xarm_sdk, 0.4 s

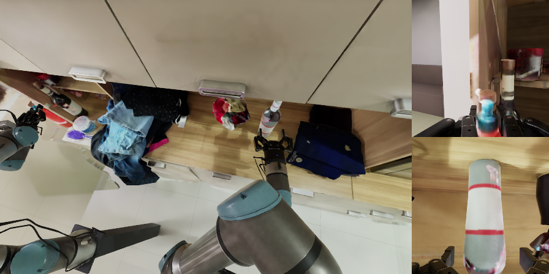R 665 -442 162, 97 13 -21, -14 99 0, 87. L 560 691 233, 93 34 -11, 35 -94 0, 30. Camera 306 -318 876, 35 19 -92, 22 -97 -12
right.set_servo_cartesian([664.6, -442.5, 162.4, 179.6, 77.9, -172.6])
right.set_gripper_position(845)
left.set_servo_cartesian([559.8, 690.7, 232.8, 179.4, -83.5, 20.8])
left.set_gripper_position(291)

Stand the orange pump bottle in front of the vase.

right.set_gripper_position(850)
left.set_servo_cartesian([546.1, 689.4, 264.2, 179.6, -83.8, 20.6])
left.set_gripper_position(82)
